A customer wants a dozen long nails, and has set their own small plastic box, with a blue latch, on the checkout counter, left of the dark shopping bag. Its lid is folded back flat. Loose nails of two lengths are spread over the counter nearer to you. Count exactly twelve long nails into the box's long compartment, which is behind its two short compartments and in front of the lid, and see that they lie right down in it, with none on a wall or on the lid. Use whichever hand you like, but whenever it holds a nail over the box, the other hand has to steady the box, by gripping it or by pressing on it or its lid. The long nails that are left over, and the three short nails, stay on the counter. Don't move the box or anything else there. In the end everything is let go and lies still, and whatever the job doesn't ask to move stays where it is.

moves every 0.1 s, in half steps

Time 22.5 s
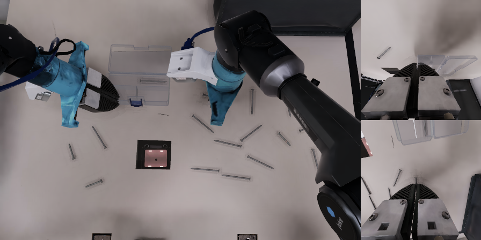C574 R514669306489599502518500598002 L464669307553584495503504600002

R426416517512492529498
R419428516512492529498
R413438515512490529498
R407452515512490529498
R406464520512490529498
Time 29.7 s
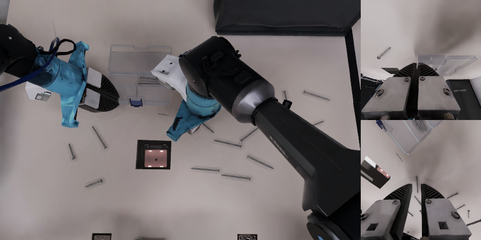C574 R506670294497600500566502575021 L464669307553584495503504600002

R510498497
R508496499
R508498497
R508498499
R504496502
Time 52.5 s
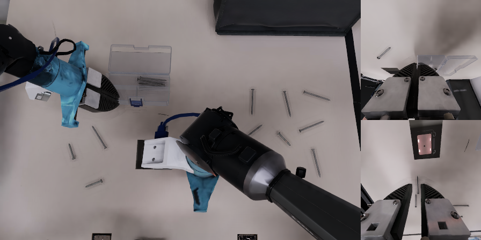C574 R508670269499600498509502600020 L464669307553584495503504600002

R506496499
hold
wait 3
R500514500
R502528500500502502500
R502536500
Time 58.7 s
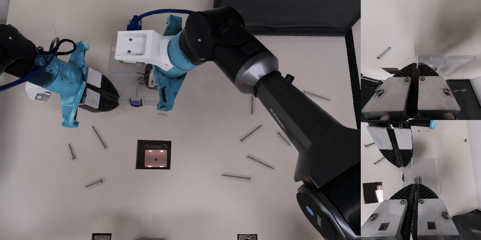C574 R482660314454588513509490599002 L464669307553584495503504600002

R500496498
hold
hold
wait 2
R500518500
R500534500
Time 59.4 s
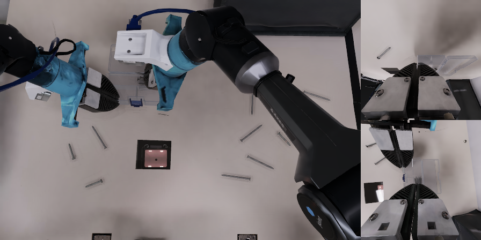C574 R482660313454588513508490599002 L464669307553584495503504600002

R502546500
R502554500
R502546502
R502538502
R502526502498500498514
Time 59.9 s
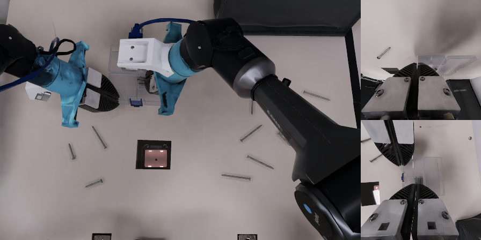C574 R482665313453587513508489599003 L464669307553584495503504600002

R502520502498500498508
R502520500
R504518500
R502516502
R502514502
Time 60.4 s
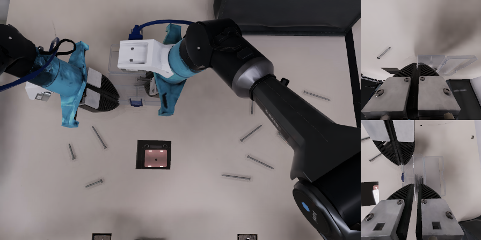C574 R482666313453588512507490599010 L464669307553584495503504600002

R502510502
R510496497502498496500
R517482494501496494500
R540486481503488488500
R562490466504480479500
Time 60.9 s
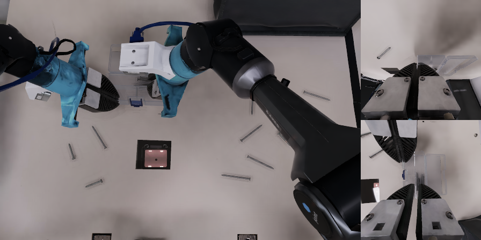C574 R484666311456589511504490599010 L464669307553584495503504600002

R578496458505472475500
R589504457507470473500
R593506456505468471500
R593508456505468471500
R591506457503468471511
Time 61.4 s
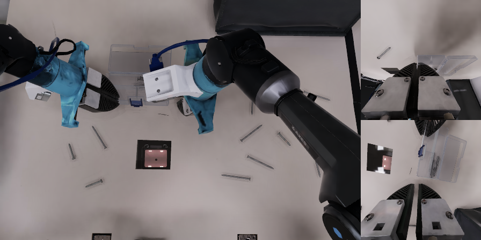C574 R500668303469595506481488597011 L464669307553584495503504600002

R593506456503468471511
R593506456501468472507
R593506456499468474500
R593506456497468474500
R587506457497470476500
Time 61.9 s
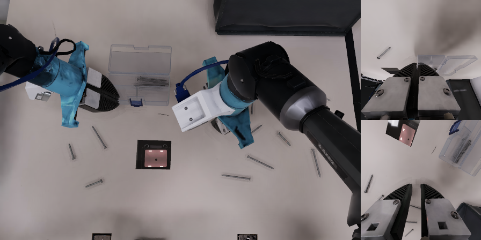C574 R517669295484599502459492591020 L464669307553584495503504600002

R567504468498476480500
R557502473498480482500
R552500478496484484500
R550500478496486486500
R542500481497488488500
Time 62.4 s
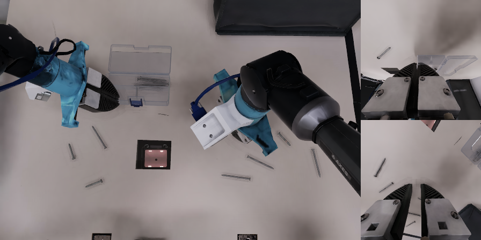C574 R526670291492600499447497585020 L464669307553584495503504600002

R538498483497490490500
R534498484497492490500
R532498484497492490500
R530498484497494492500
R531498486497494492500
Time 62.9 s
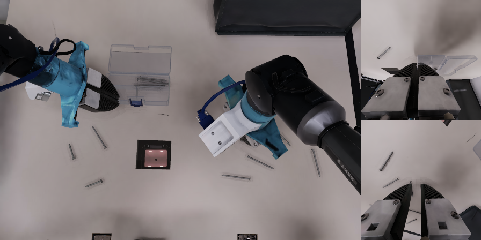C574 R529670289496600498442499582020 L464669307553584495503504600002

R531498486497494492500
R529498488499494492500
R523496489499496492500
R519496492497498494500
R515494494
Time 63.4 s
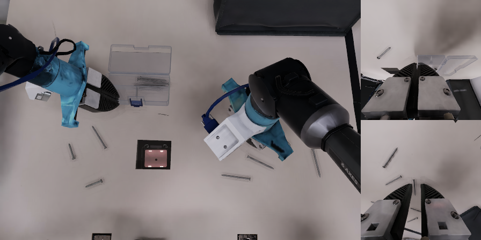C574 R532671288498600497440501580020 L464669307553584495503504600002

R513496494
R513496494
R514496496
R512496497
R508496499
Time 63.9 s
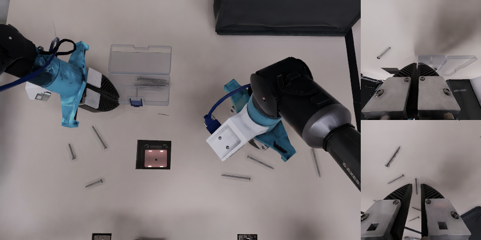C574 R533670287499600496440503580020 L464669307553584495503504600002

R504496500
hold
hold
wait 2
R508510503
R517520506
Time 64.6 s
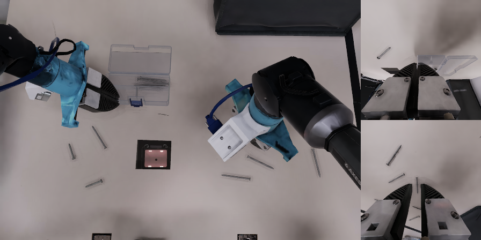C574 R534670287500600496440503580020 L464669307553584495503504600002

R515528504
R506532503
R500530502
R498528502
R498524500
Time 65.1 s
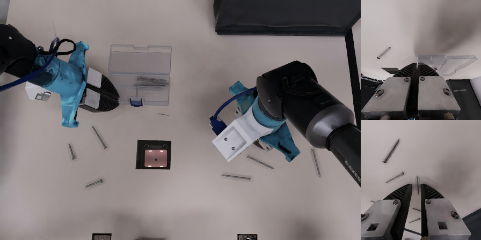C574 R536674288499600497440502580020 L464669307553584495503504600002

R500520500
R500518500
R500518500
R500516500500498500493
R500514500500500500493
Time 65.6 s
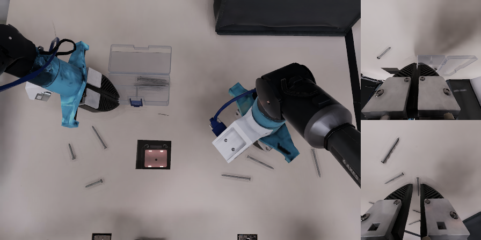C574 R536675287499600496440502580016 L464669307553584495503504600002

R500512500500500500495
R500512500
R500512500
R500510500
R500506500500500500487
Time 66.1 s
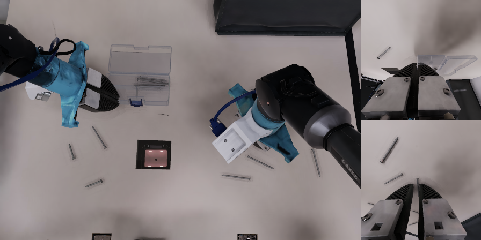C574 R536676287499600497440502580009 L464669307553584495503504600002

R500506500500500500487
R500506500
R500506500
R500506498
R500504498
R500492498
R500480498
R494460503500508504498
R487442510503514510498
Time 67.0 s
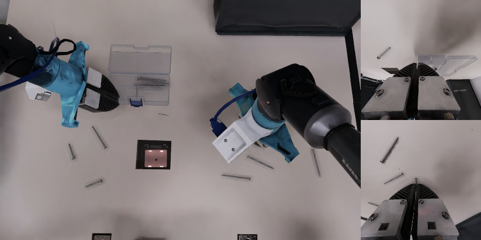C574 R536675288499600497440502580002 L464669307553584495503504600002

R467436524504522516498
R446436539506526519498
R433446546505530522498
R427456547503530522498
R425464545501528522498
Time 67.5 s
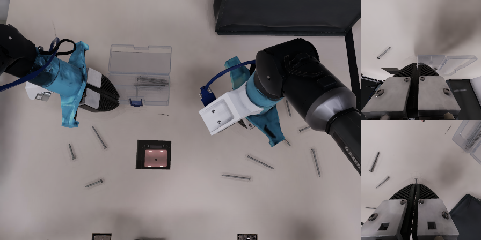C574 R527667297488599502455493589002 L464669307553584495503504600002

R423464544501528522498
R421462544501526522498
R418462542499526524498
R418460542499526524498
R418460542497526525498
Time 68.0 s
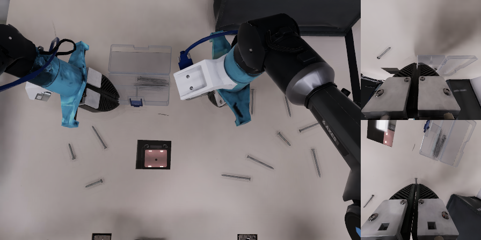C574 R513664307476597506474487596002 L464669307553584495503504600002

R416460540497526525499
R416462538497526525499
R411464529495524525499
R412468519495524525499
R431472508496516519499
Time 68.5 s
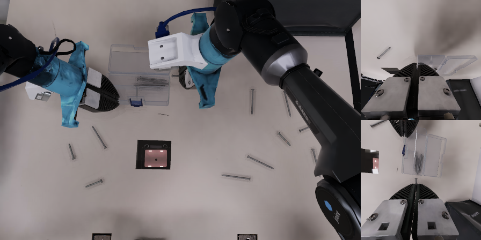C574 R498662314465593509493488599002 L464669307553584495503504600002

R436474502498514516499
R440474503500512516499
R440474503500512516499
R450472502502510514499
R456472501502508514499
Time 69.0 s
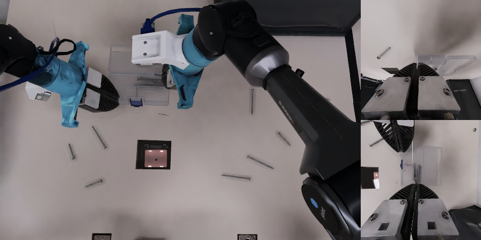C574 R490663314460591510501490599002 L464669307553584495503504600002

R460472501502506514499
R460472501501506512499
R462474501501506512498
R462472501501506512499
R462472501501506512499
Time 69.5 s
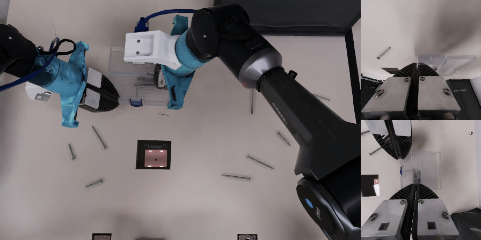C574 R486663315457590511506491599002 L464669307553584495503504600002

R466472500501506510499
R470472500501504510499
R476470501503502508499
R480470500503500508499
R480470500503500508499
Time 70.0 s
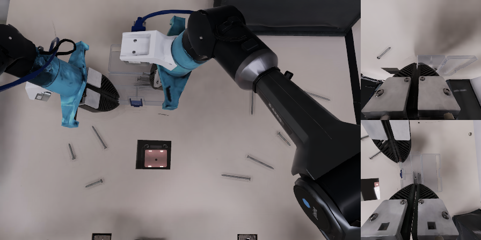C574 R484663315456589511508491599002 L464669307553584495503504600002

R482470500503500506499
R484474500
R490482497
R498488496
R502494496
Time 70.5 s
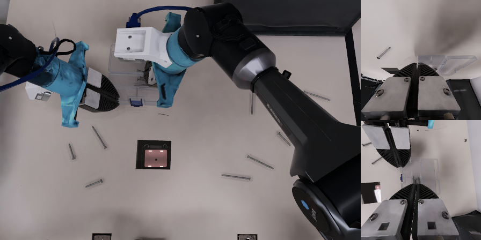C574 R482660315454588512508490599002 L464669307553584495503504600002

R502494498
R502496498
hold
hold
hold
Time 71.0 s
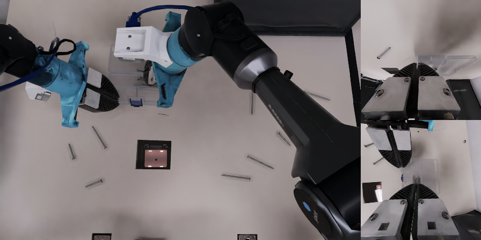C574 R482659315454588512508490599002 L464669307553584495503504600002

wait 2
R500516500
R500528500
R500540500
R500548502
R500548504
R500548504
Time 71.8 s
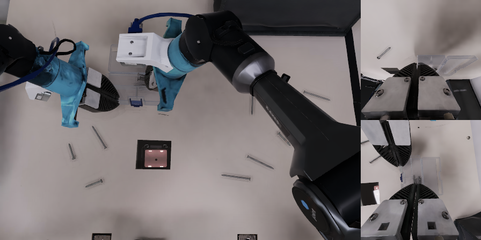C574 R482664314454588513509491599002 L464669307553584495503504600002

R500538502
R502530502
R502520502502498500514
R500518502502498500508
R502516502
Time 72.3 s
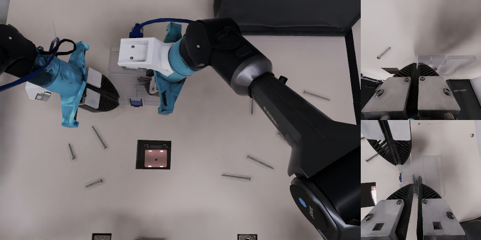C574 R481667314453587513508490599011 L464669307553584495503504600002

R502514504
R502512502
R502510500
R500506500
R505494495498500498500
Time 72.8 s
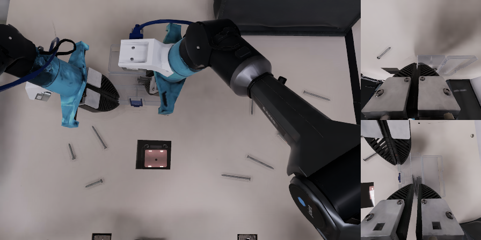C574 R481668315453587513508489599010 L464669307553584495503504600002

R511484489498500496500
R527486471495502491500
R543490453492502487500
R555492441492502483500
R557496435494502481500
R558498432494502481500
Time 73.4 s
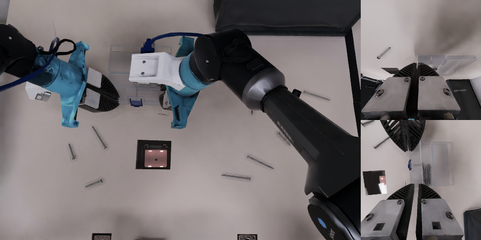C574 R490668305462592510508493599010 L464669307553584495503504600002

R558498432494502481500
R559498434494504483511
R561498436494504483511
R561498436494504481507
R561498436494504481500
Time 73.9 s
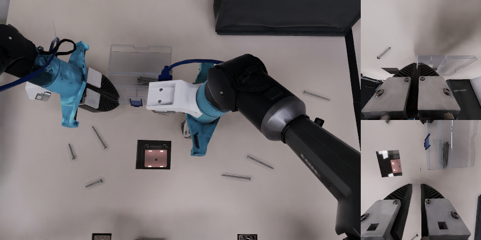C574 R502669292473596506510497599020 L464669307553584495503504600002

R560500434494504481500
R560500434494504481500
R560500434494504481500
R563500436494504481500
R561500436496504480500
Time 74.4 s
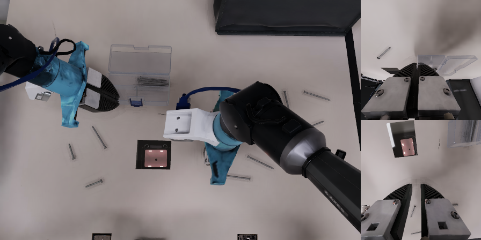C574 R513670279484599502512500599020 L464669307553584495503504600002

R557500443496502480500
R545498456496502484500
R538498465496502486500
R533496470499502490500
R531496472499502490500
